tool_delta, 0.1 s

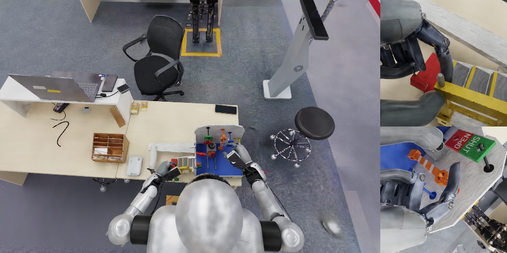R 159 971 391, -85 48 23, 12 -25 96, 27, tips 45 125 104, 42 159 117, 15 109 55, -1 115 59, -24 114 57. L -93 1206 366, 72 68 12, 5 12 -99, 9, tips 39 -124 82, 42 -131 123, 17 -105 64, 1 -110 63, -23 -110 63. Camera 1316, -1 88 47, 100 1 0

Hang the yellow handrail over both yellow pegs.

R500500500500500500504t500500500i500499500r500500500 L506498487500500500491t500500500
